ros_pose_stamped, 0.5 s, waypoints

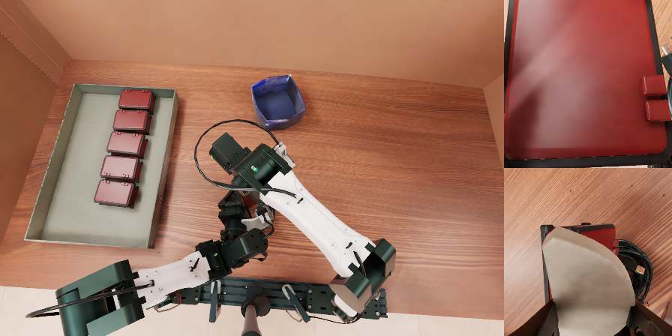R 277 7 197, 24 -9 -97, -71 -70 -11, 45. L 257 60 110, 93 1 -37, -35 -32 -88, 72. Camera 74 20 893, 33 1 -94, 7 -100 1
right_pose: {position: {x: 0.2770, y: 0.0066, z: 0.1966}, orientation: {x: -0.913, y: 0.387, z: -0.128, w: 0.005}}
right_gripper: {position: 0.0448}
left_pose: {position: {x: 0.2567, y: 0.0605, z: 0.1103}, orientation: {x: -0.676, y: 0.480, z: -0.453, w: 0.328}}
left_gripper: {position: 0.0720}

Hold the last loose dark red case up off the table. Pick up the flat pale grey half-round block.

right_pose: {position: {x: 0.2845, y: -0.0197, z: 0.2167}, orientation: {x: -0.898, y: 0.418, z: -0.133, w: 0.016}}
right_gripper: {position: 0.0000}
left_pose: {position: {x: 0.2551, y: 0.0610, z: 0.1105}, orientation: {x: -0.667, y: 0.504, z: -0.440, w: 0.328}}
left_gripper: {position: 0.0310}
